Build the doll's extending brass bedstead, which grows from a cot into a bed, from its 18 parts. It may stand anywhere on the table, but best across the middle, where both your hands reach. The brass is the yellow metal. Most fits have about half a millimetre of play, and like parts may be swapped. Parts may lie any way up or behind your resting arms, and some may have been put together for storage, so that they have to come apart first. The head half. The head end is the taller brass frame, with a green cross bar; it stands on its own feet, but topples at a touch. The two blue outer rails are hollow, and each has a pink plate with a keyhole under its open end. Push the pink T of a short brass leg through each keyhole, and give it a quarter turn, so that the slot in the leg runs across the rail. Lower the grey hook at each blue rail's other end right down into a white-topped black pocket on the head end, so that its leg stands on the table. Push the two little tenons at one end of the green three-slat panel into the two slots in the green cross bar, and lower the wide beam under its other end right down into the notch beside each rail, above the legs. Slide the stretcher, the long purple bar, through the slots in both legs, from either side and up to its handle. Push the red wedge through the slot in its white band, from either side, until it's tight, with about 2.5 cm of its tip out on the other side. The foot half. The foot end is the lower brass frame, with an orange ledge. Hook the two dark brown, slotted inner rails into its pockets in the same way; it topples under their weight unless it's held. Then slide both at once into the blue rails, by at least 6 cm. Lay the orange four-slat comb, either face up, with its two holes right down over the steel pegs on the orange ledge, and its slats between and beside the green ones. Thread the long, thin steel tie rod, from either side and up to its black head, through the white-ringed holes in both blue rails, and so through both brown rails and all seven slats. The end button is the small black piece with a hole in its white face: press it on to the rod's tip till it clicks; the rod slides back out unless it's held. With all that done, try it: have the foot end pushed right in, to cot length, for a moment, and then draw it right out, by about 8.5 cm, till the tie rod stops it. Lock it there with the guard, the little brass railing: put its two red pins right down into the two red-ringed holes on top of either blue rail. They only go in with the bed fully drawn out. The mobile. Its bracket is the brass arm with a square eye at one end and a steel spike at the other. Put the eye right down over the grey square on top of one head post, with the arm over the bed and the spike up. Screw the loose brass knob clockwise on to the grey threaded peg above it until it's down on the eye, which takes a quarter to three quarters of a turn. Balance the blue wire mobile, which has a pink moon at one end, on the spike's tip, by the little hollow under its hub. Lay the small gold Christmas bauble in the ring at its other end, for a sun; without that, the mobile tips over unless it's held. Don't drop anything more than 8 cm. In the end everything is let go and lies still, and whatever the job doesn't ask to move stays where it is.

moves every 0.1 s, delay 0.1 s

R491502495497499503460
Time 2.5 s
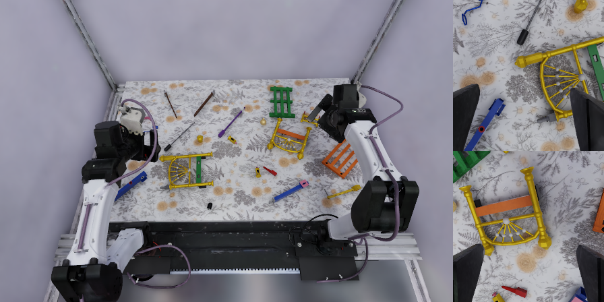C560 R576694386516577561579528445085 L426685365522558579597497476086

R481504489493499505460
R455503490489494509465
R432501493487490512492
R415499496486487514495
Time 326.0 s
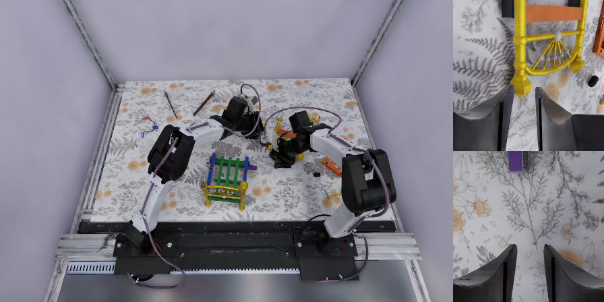C560 R538725366440580508515502599026 L532723398580554528560428465021

L502503502
L504505503
L508508505
L510510507
L513512508
L512517507
L510523505
L508524504497500502500
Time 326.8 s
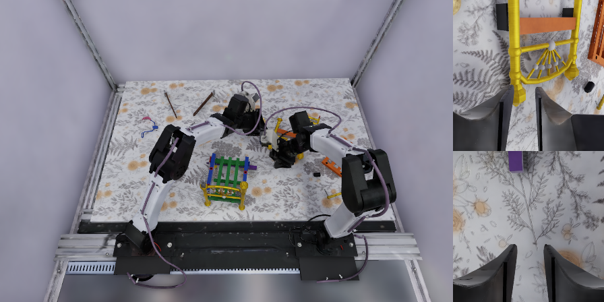C560 R538725366440580508515502599026 L533722401580552529560428465021

L510521504
L512519504
L510517503
L509517500
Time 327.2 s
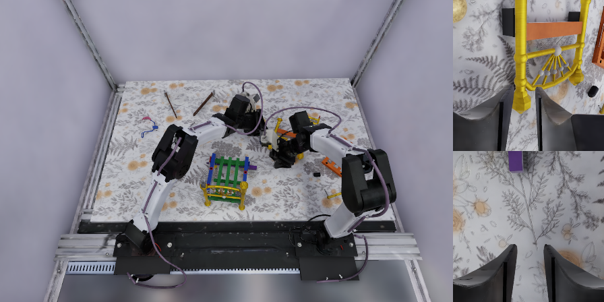C560 R538725366440580508515502599026 L535724402580553529560428466021

L506517499
L506516499
L506516499
L506516500
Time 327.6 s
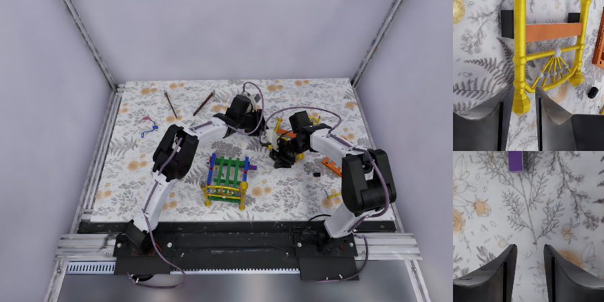C560 R538725366440580508515502599026 L535724402580553529560428466021

L505515499
L503510499
L501503500
L500496502
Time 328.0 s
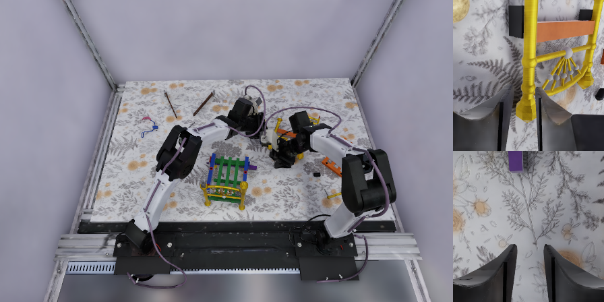C560 R538725366440580508515502599026 L536729402579555527561428467021

L501495502
L500496502
L500497501
L500497501
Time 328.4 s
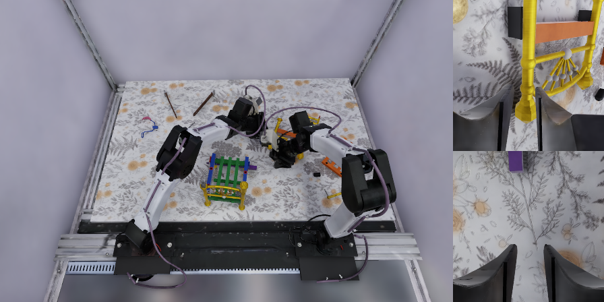C560 R538725366440580508515502599026 L536729402579555527561428467021

L500497501
L500497501
L500498501
L500497501
L501499501
L502500501
L505503502
L507505502
L509508502
L509513500
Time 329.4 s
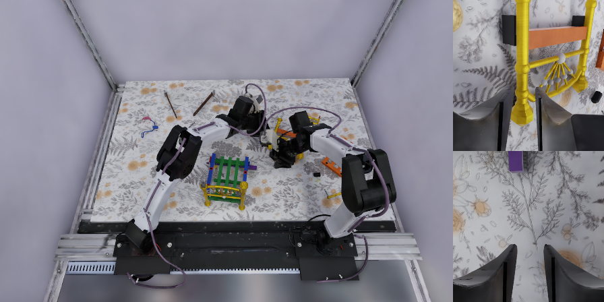C560 R538725366440580508515502599026 L538727404580553529560428465021

L509517498
L508517498
L507515498
L504513498
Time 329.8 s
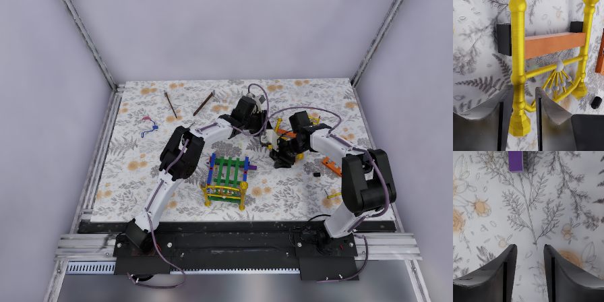C560 R538725366440580508515502599026 L541728404580552529560428465021

L502513497
L500512496
L500513496
L500513496
L500513496
L500512496
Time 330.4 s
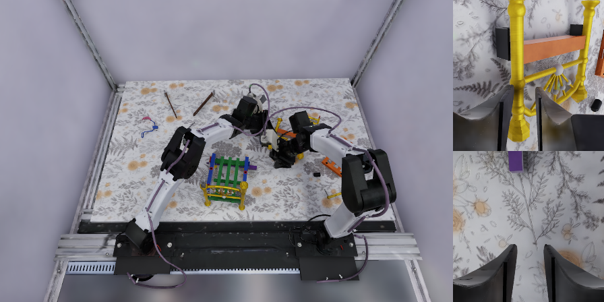C560 R538725366440580508515502599026 L541729404580553529560428465021

L500509496
L500504498
hold
L500498501
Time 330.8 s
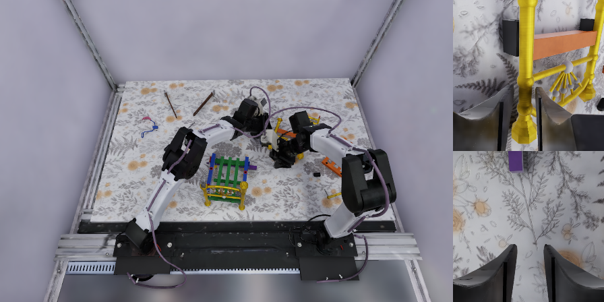C560 R538725366440580508515502599026 L541732403579555527561428467021

L500498501
L500498501
L500498501
L500498501
L500498501
L500498501
L500498501
L500498501
L500498501501501499479
L500498501501501499479
L500498501501501499487
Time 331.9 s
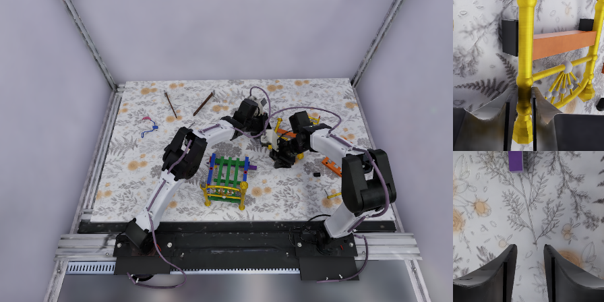C560 R538725366440580508515502599026 L541732403579554527561428467012

L500499500501501500489
L500499500501501500489
L500499500501501500489
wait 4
R493495504504496502522 L499498498499500500490
R486490507508491504522 L498497496498500501490
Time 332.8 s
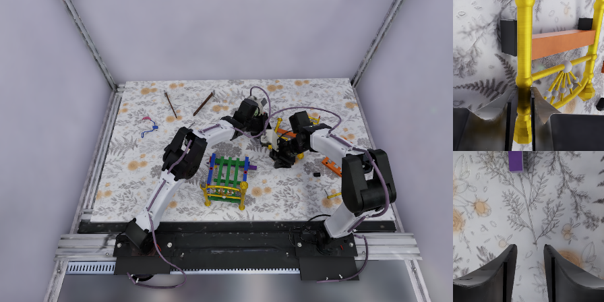C560 R538725366440580508515502599032 L541732403580554527561428466012

R469476514517483508516 L495486496
R454462522525475512500 L492475497498501502490
R442445526533470516500 L475459505498500503490
R435432529538468519500 L459443512500499503490
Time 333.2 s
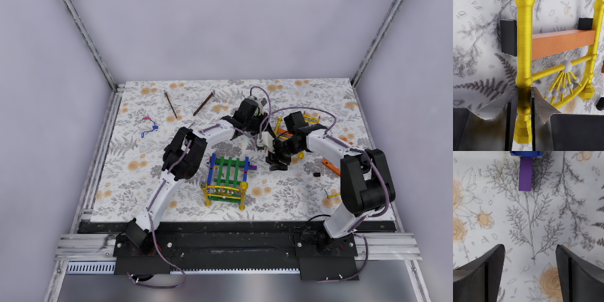C560 R530722368435576506498491600048 L541731403579556526562429467012

R433424524540467520500 L436435519500496503490
R433418518541467521500 L421428527502493501490
R434411510541467522500 L413429522501492499490
R435406504542468523500 L411437512499493498490
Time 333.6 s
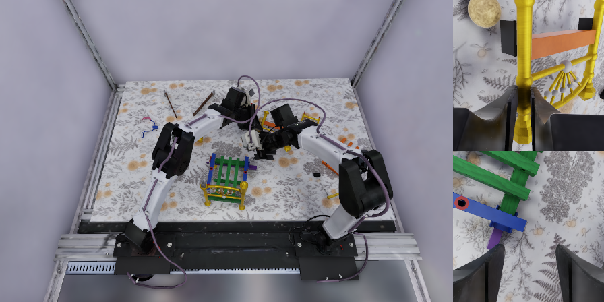C560 R511708372423564505473460588048 L520720412573561531569433472012

R443411497537472521500 L413451496495495498490
R451417493533475520500 L416462485492496498490
R467435495525483515500 L418469473488497498490
R480450498518489512500 L418471466486496497490
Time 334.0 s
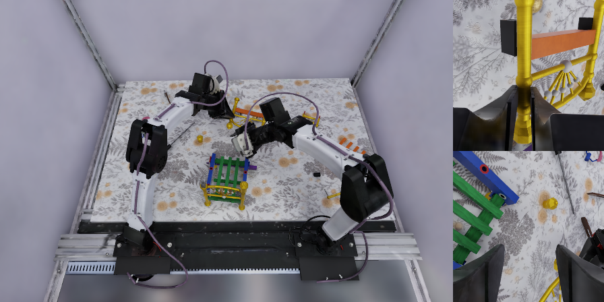C560 R496692371414551499461436566048 L491711414568565535573433483012

R490462501513494509500 L421471456483495494490
R494466502510496508500 L424472447481494491490
R494467502510497507500 L431474435476492487490
R495467502509497507500 L439475426472491483490
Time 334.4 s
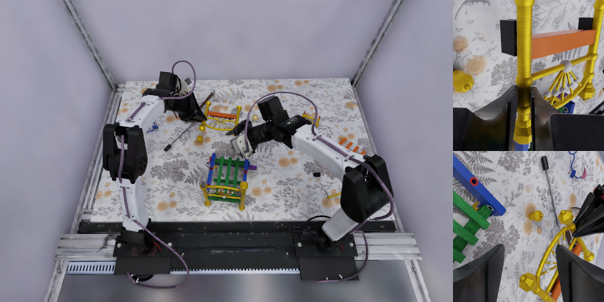C560 R495691371413550498460433563048 L464706405565569532573431501012

R495467503509497507500 L453476421467488478490
R495469502509498507500 L466476420464486474490
R497478502506499505500 L488481431465484472490
R499491501503500502500 L506485442466483470490
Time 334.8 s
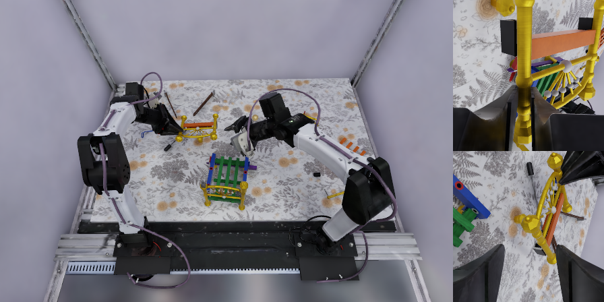C560 R493682371410544500464426556048 L446704388569568525560427532012

L523492452472489475490
R500507501 L532495459477494479490
R500507501 L527491473486498484490
R500507501 L521486482492499487490
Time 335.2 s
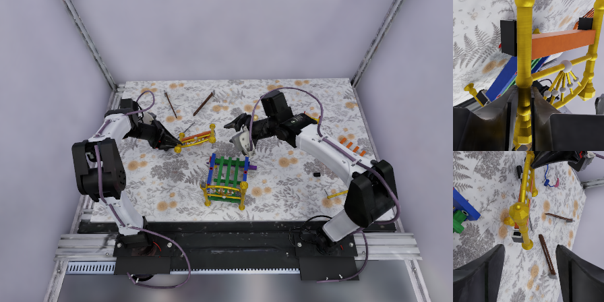C560 R493681371410543500464425555048 L450708377575563517547430554012

R500507501 L514482488496499489490
R500507501 L511482489497499490490
R500506501 L510483488496499490490
R500506501 L509483488496499490490
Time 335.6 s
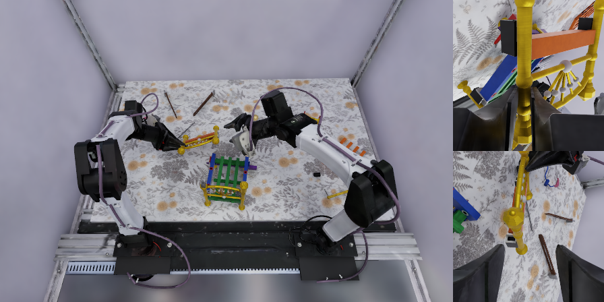C560 R493681371410543500464425555048 L452707377577562517545429554012

R500506501 L508485489496499491490
R501505501 L507488491497500493490
R501504501 L505493494497500495490
R501502501 L503497496497500497490
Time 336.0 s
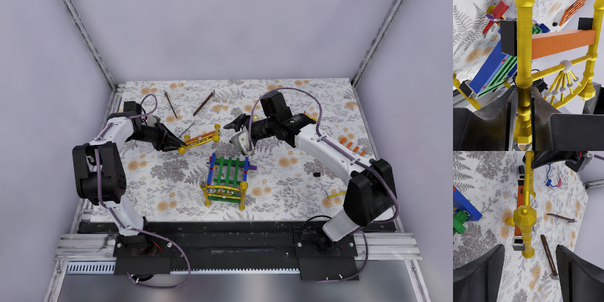C560 R493682372410544500464425556048 L453703375580557517540427555012

R501502500 L501500497
L500502498
L500502499
L500502500
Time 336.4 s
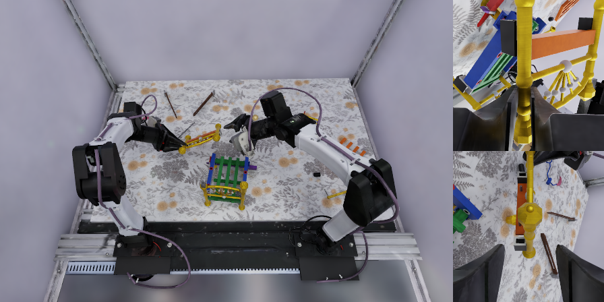C560 R493682372410544501464425556048 L454703374581556516539427557012

hold
L499502501
L499502501
L499502501
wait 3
R497501502
R494500504500501501500
R487504504
R482504504
R480504504
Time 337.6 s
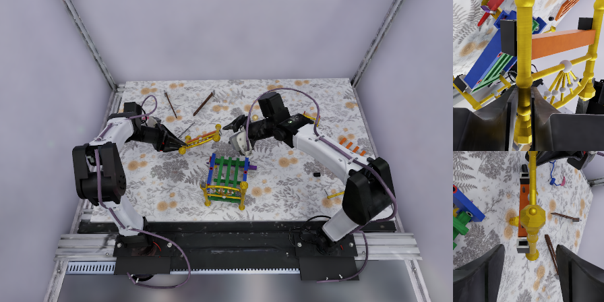C560 R491684371411545500463427558048 L454703374581556516539427557012

R486502505
R489501505502501502500
R491501505
R490502504
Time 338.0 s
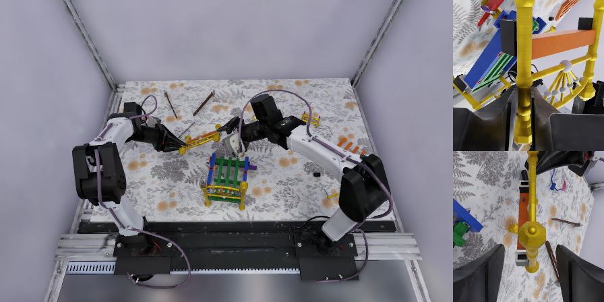C560 R487686371410544500464427558048 L454703374581556516539427557012

R489504503
R492503503501500501500
R493503503
R493504502501500500500
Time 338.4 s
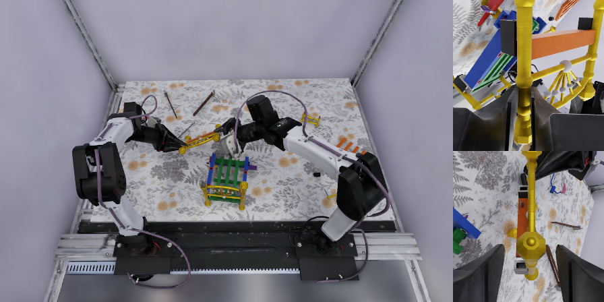C560 R485687371410544499463427558048 L454703374581556516539427557012

R494502502
R495500502
R497498503
R498496504
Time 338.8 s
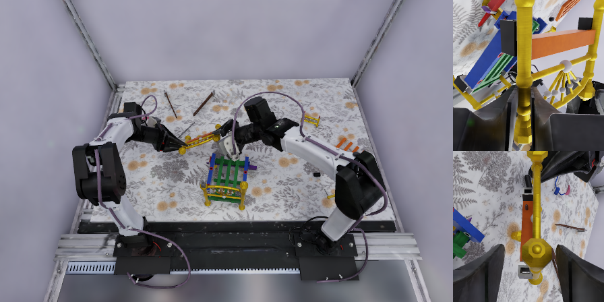C560 R483688371411545499462428558048 L454703374581556516539428557012

R498497504
R498496504
R498497503
R499498503
R499499502
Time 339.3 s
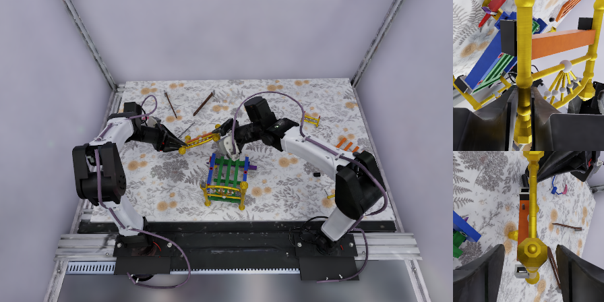C560 R483688371410544500463427557048 L454703374581556516539427557012

hold
hold
R500500500499500500460
R500500500499500500460
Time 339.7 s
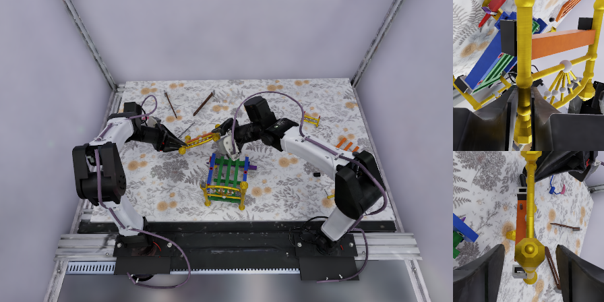C560 R483688372410544500464426557031 L454703374581556516539427557012

R500500500500500500462
R500499500500500500476
R500499500500500500475
R500499500500500500475
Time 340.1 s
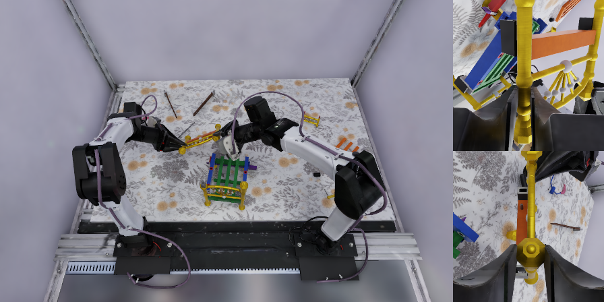C560 R483688372410544500463426557025 L454703374581556516539428557012

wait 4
L500500500500500500514
L500500500500500500512
L500500500500500500512
R499495500
R499493500
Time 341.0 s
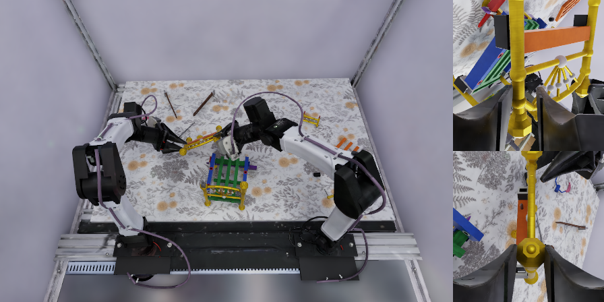C560 R483689372411546500463428559025 L454703374581556516539427557023

R499494500
R499493500
R499494500
R499494500
R499494500
R499494500
R499494500
R499494500
R499494500
R499494500
R499495500
R499495500
R499495500
R499495500
R499495500
R500496500
R500496499
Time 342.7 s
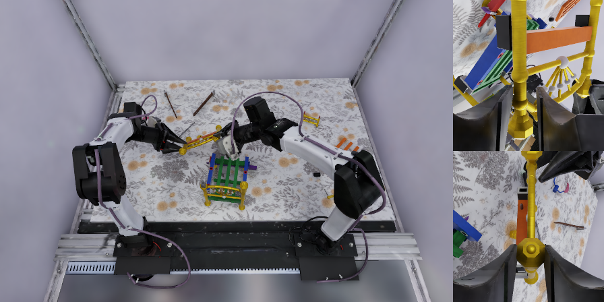C560 R483689372411545500463427558025 L454703374581556516539427557023

R500497499
hold
hold
hold
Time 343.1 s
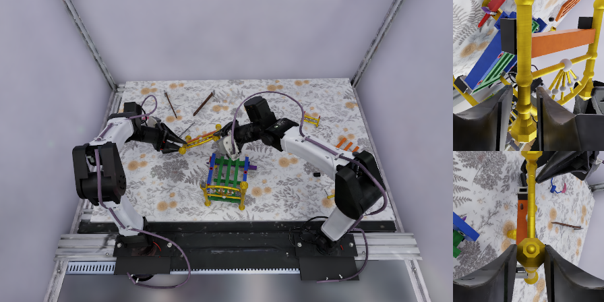C560 R483688372411545500464427557025 L454703374581556516539427557023

hold
R507499498496498500490 L497499496499501500500
R513497496493497500490 L494497492498502500500
R522479513487501504490 L486494492499502501500
R529462532482507508490 L478490494500502503500
R532461557474513511490 L469500513507501514500
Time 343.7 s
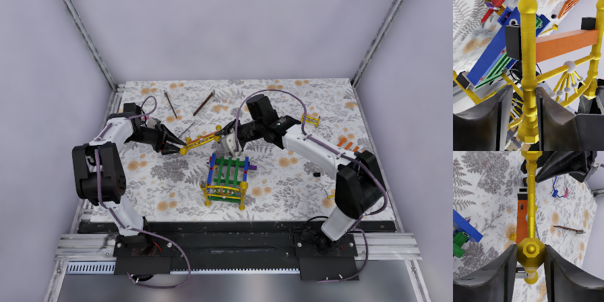C560 R486682372409540493466432565025 L453698374584552515536425555025

R535470581469519511490 L458522530512501528500
R544494596465523509490 L453547546514500541500
R544526585457520507490 L460551558515502544500
R543558562448516506490 L463546572520502547504
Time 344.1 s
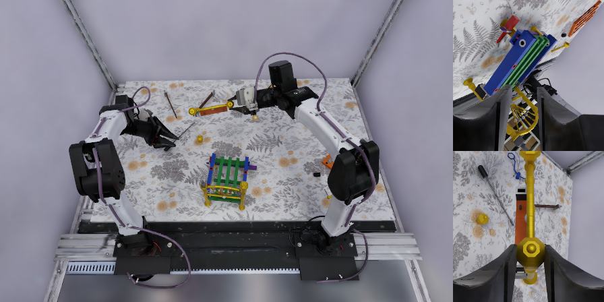C560 R499670400405528509490440580025 L443707383567571521555433550025

R545571551445515506490 L464539581524502548500
R543571539449514507490 L463530589526499548500
R541564533455514507490 L460523594528496547500
R528549519466510505490 L459514597529492547500
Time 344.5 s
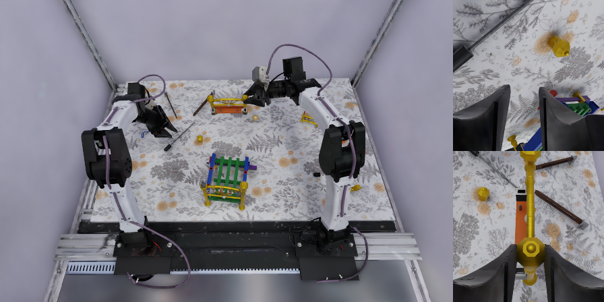C560 R513689416405528513507478597025 L437718404536587534580453537028

R514535508476505504490 L459506598530490546500
R502520499484501504490 L463495598532487545500
R496512495489499503490 L466486597533484544500
R496511495490498503490 L475487585531484538500
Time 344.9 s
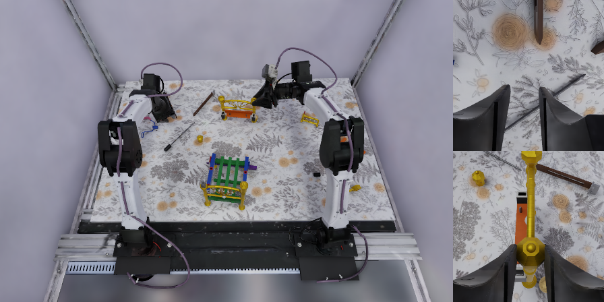C560 R518695419405528517515491599025 L431724428500583555591477534028

R497513495491498502490 L483489574528485532500
R497513495491498502490 L488493550521488523500
R497515495490498502490 L489493533515491516500
R498516495490498502490 L488488520511493510500
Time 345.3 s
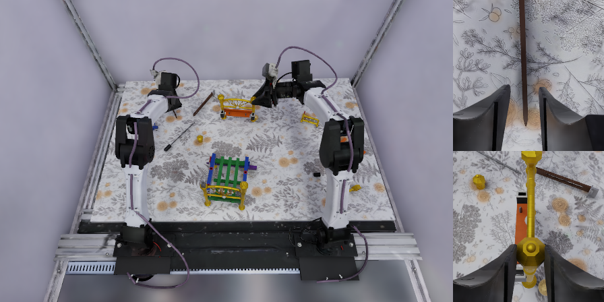C560 R517695419405526515514493599025 L431729443478571567592493538028

R498515495492499501490 L489482517509495507500
R499511495494500500490 L490482514508496506500
R500504496497500500490 L491484513507496505500
R500501496 L491485512507497505500
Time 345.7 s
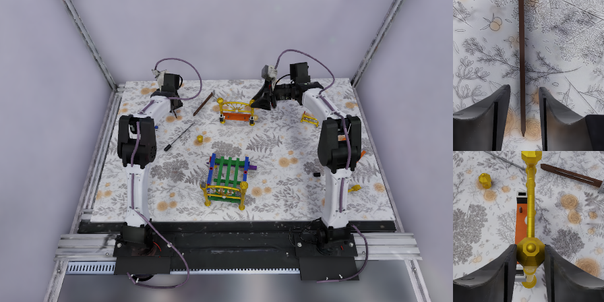C560 R517698418405527513513498599025 L430728444475569568592494539028

R501501497 L492486512507497505500
R501501497 L493487511506497504500
R501501498 L495490508504498503500
R501501498 L497495504
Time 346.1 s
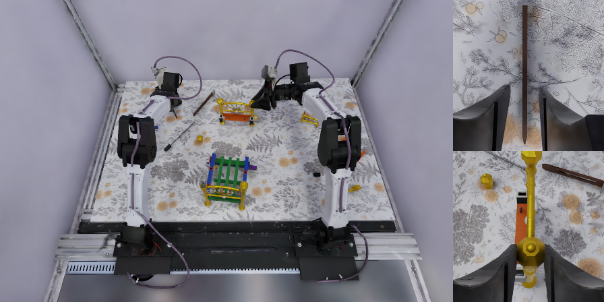C560 R517698418404527513513499599025 L428724447471564572591495541028

R501501498
L500505498
R500498499 L501505498
R500496500 L501504498
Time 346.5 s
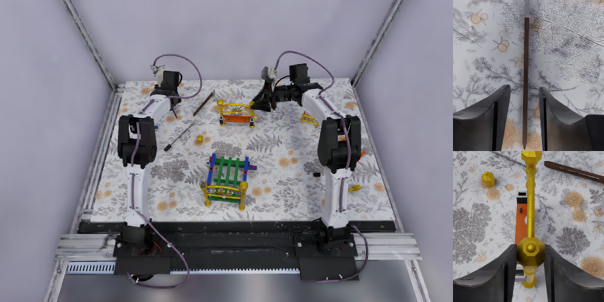C560 R517699417405527513513500599025 L428724448470563572591496541028

R500496501 L501503498
R500496501 L501502498
R500496501 L501501498
R500496501 L501501498
R500496501 L501501498
R500496500 L501501498
R500497501 L501501498
R500499501 L501501498
R500503501502500502490 L500501498
R499506500503500503490 L500501499
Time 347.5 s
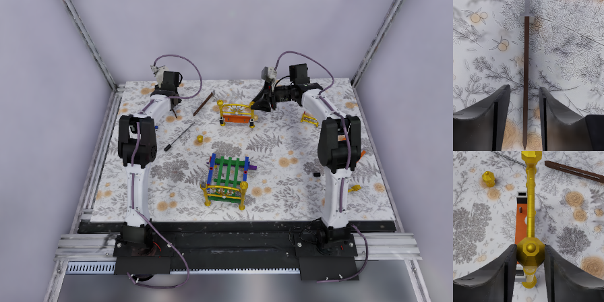C560 R517700417404527513513500599025 L428724448470563571591496541028

R499509500503500503490 L500502499
R499503501503500503490 L501501499
R499499503504500503490
R500500503503500502490
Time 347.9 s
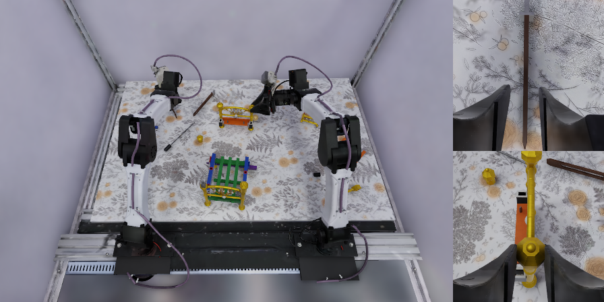C560 R516703417404525512513499599025 L428724447471564571591496541028

R500501502502500502490
R500502502
R500503502
R501503502
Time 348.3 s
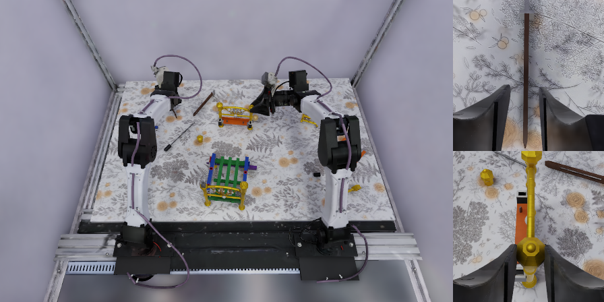C560 R516704417404523513512497599025 L428725447471564571591496541028

R501502501
R501502501
R501502501
R501502501
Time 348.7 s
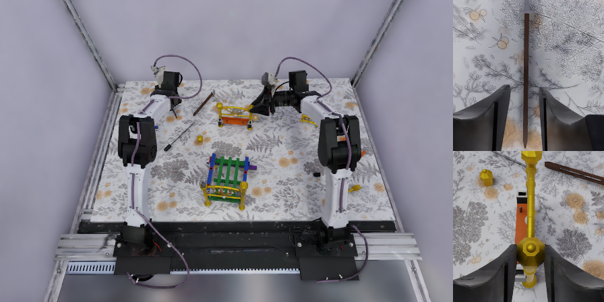C560 R516704417403523513512497599025 L428725447471564571591496541028

R501502501
R501502501
R501502501
hold
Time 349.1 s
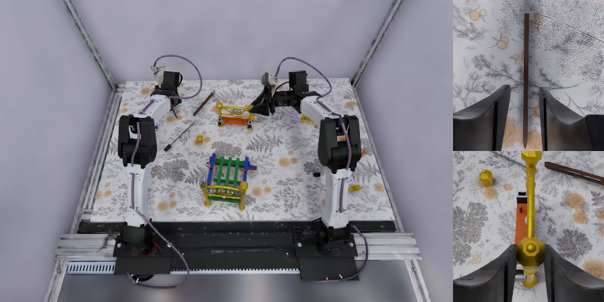C560 R516704417403522513512497599025 L428725447471564571591496541028

L498502502
L496505505
L493511512
L493515518
L491517520
L490513514
